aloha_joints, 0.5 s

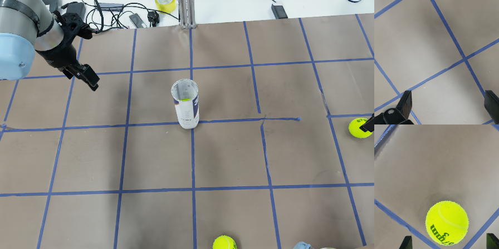R joints 54 -76 114 -129 -90 104, 492 -560 86, 0 0 -100, -65 76 0, 87. L joints -84 -103 -92 -74 90 36, 587 299 233, 0 -1 -100, -49 -87 0, 87. Camera 187 -29 799, 41 5 -91, -2 -100 -6
[-1.467, -1.797, -1.611, -1.284, 1.570, 0.625, 0.99, 0.948, -1.328, 1.997, -2.258, -1.572, 1.818, 0.99]

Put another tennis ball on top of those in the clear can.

[-1.467, -1.797, -1.611, -1.284, 1.570, 0.625, 1.00, 0.945, -1.271, 2.030, -2.345, -1.572, 1.816, 1.00]
